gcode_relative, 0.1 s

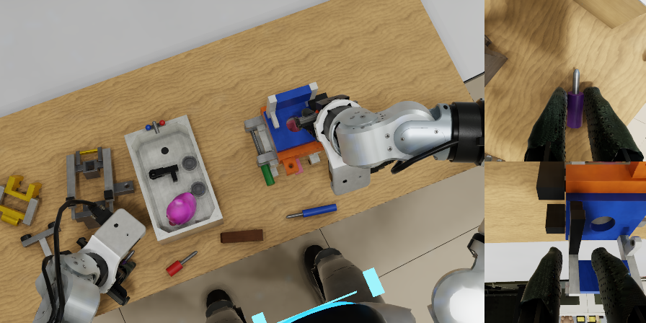R 300 -124 181, 51 -4 -86, 8 100 0, 24. L 233 210 46, 14 -23 -96, -87 -49 -1, 12. Camera 85 78 951, 24 -10 -97, -38 -92 0

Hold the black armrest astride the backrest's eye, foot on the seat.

T1 G91 G1 X0.0 Y0.0 Z0.0 A0.0 B0.0 C0.0 S24.3
T2 G91 G1 X0.5 Y0.3 Z0.1 A0.0 B0.0 C0.0 S0.0
